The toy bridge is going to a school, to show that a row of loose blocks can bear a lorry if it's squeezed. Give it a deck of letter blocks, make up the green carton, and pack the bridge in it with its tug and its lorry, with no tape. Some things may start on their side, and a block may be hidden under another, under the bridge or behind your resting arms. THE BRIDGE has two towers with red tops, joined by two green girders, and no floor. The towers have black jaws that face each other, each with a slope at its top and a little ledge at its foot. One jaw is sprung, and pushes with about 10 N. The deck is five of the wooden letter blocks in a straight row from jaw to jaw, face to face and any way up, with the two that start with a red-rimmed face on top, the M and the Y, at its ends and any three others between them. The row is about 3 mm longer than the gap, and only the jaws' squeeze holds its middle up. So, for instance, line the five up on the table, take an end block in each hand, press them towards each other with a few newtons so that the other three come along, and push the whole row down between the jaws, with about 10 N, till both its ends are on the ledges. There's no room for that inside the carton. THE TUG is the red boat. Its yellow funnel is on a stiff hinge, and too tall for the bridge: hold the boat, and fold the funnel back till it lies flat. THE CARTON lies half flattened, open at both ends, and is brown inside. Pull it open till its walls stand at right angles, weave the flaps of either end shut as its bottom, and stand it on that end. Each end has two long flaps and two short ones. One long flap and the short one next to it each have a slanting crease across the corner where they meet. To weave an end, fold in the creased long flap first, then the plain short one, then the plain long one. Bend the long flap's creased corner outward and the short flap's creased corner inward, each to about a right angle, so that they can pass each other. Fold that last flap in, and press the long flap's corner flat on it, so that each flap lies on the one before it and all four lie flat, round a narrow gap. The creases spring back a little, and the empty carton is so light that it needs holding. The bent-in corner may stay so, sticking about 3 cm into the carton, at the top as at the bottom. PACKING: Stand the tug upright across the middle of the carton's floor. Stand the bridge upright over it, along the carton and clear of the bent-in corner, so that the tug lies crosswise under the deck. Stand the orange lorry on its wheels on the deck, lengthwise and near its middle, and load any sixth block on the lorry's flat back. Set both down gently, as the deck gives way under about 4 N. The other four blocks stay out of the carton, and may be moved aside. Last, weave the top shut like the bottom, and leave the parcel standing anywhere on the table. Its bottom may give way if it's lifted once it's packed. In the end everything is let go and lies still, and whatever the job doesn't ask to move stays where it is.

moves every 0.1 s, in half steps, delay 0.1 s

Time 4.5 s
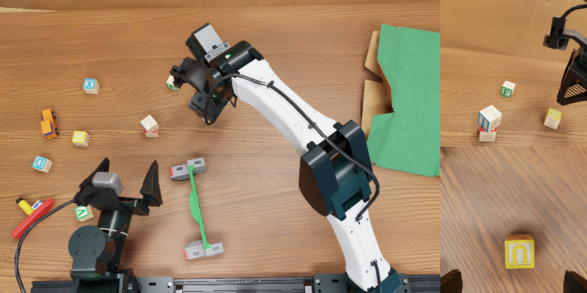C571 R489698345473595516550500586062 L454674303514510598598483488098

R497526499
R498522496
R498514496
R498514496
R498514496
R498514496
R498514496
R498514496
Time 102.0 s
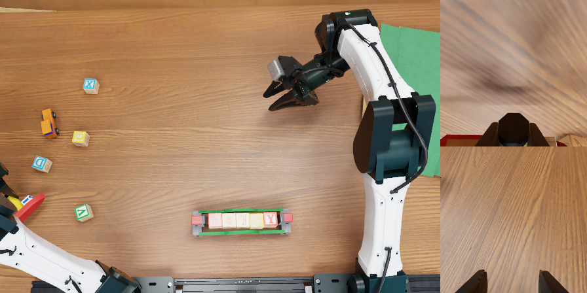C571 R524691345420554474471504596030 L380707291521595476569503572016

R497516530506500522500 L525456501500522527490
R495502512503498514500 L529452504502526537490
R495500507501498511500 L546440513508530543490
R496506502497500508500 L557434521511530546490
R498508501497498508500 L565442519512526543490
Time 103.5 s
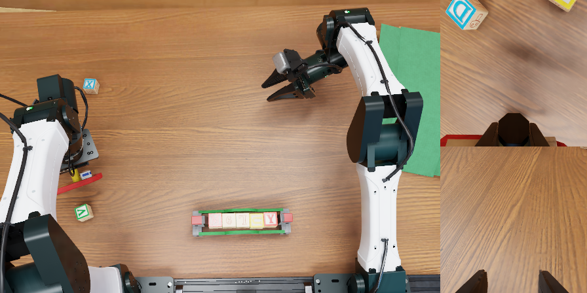C571 R524693349415547476472498596030 L419693308466594501585531542016

L549476514521502521490
L567474523526506521490
L543474515522502518490
L541480516520500519490
L547484519520502519490
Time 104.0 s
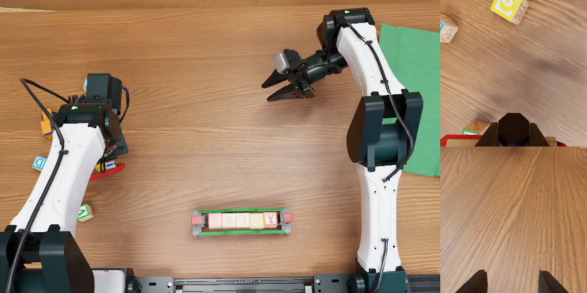C571 R524693349415547476472498596030 L430691313459591511585533540016

L562488527523506520490
L543492519519502515490
L539486521520500515490
L544476527527500514490
L559468538533504513490
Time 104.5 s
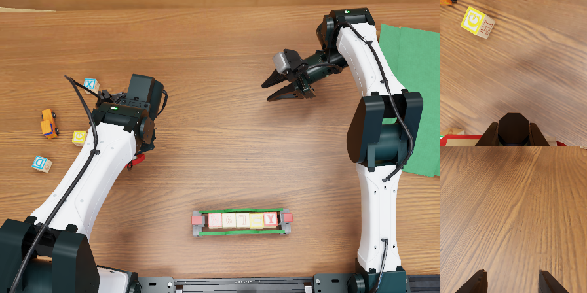C571 R524693349415547476472498596030 L444691319454586524586535538016

L544466536530502512490
L547466537530502512490
L555464540532502511490
L570466544536506509490
L553466536531502509490
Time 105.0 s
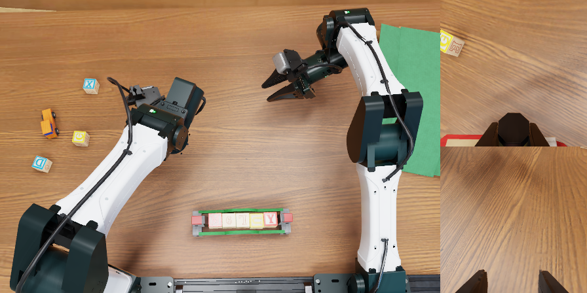C571 R524693349415547476472498596030 L458690325453580539587533537016

L552466535533502508490
L559466538537502507490
L571466541538506506490
L551468531531504505490
L547482524532504507490
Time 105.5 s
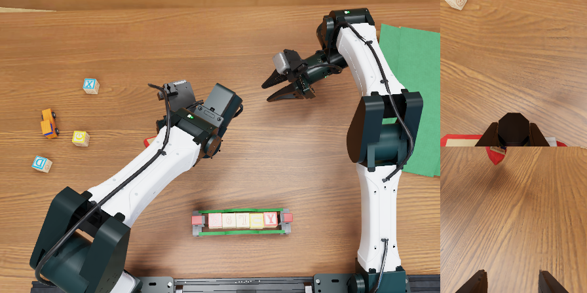C571 R524693349415547476472498596030 L472690331455572553589528537016

L553494523535506508490
L544500512529506510490
L539506508529508510490
L544502517538508504490
L529498510528506507490
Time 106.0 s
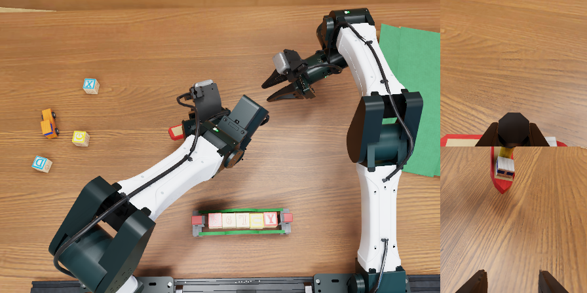C571 R524693349415547476472498596030 L486691338463559572592514536016

L521508501524508508490
L521512506532510502490
L521524501535514499490
L509538491528516502490
L495532485515510508490
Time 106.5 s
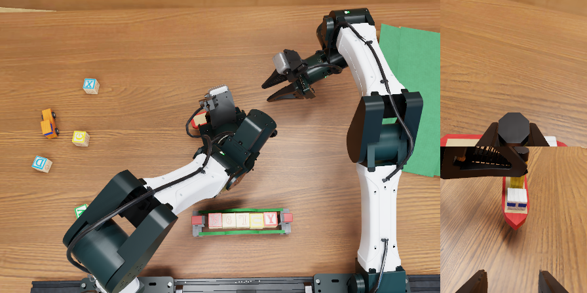C571 R524693349415547476472498596030 L495695342475542587595494530016

L488532484503504514490
L488524488500502513490
L488520490502500508490
L486512489502498508490
L487510491501498506490
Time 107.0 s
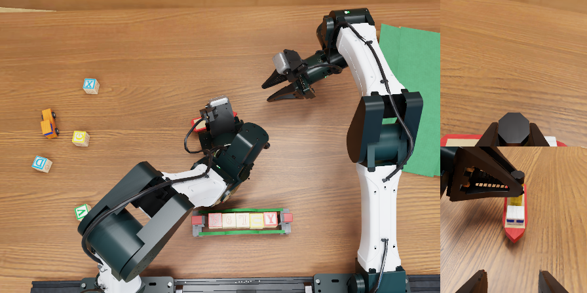C571 R524693349415547476472498596030 L494701341476540588596497527016

L488508493501498506490
L485510492501496506490
L483512493501496506490
L483512493503496505490
L483506493503496505490
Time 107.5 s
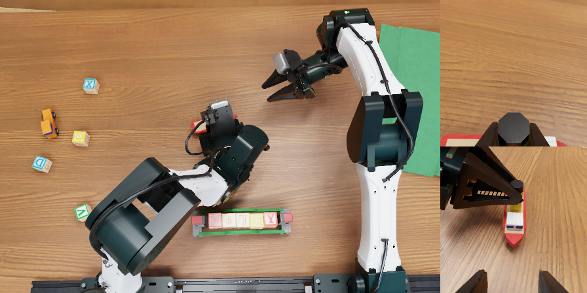C571 R524693349415547476472498596030 L494704342476540588596497527016

L482502491503496505490
L483496493503496505490
L485494492503496505490
L485494492503496505490
L483494493503496505490
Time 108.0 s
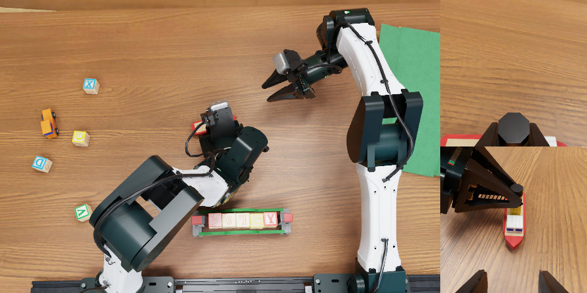C571 R524693349415547476472498596030 L494706341476540588596498527016

L487492495
L492490497
L496488500
L498490501
L500490500
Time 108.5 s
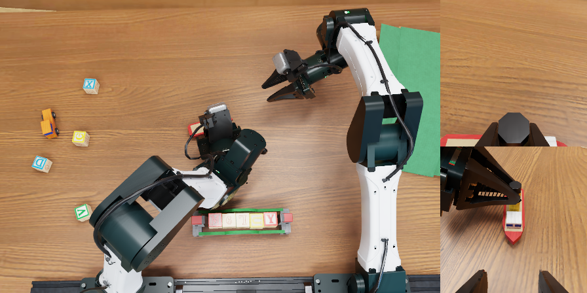C571 R524693349415547476472498596030 L492706340473539588596501529016

L503490501
L501490502
L501490502
L503492501
hold
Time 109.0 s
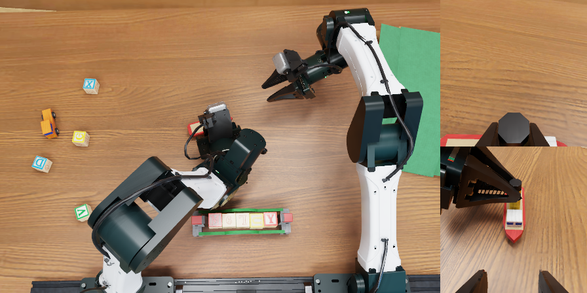C571 R524693349415547476472498596030 L492705341473539588596500529016

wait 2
R500500500500500500500 L500506500
L500512500
L500518500
L499524498
L499532498
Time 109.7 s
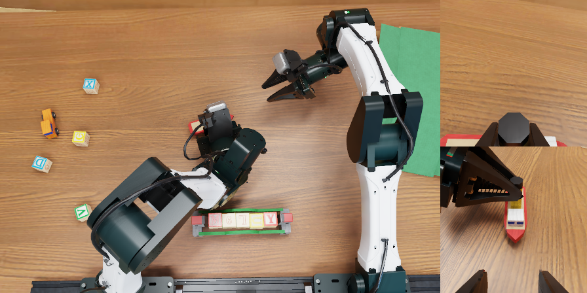C571 R524693349415547476472498596030 L492703341474537589596497529016

L498534496494502505490
L497534495494502505490
L497532495494502505490
L497532495492500506490
L498532496492502506490
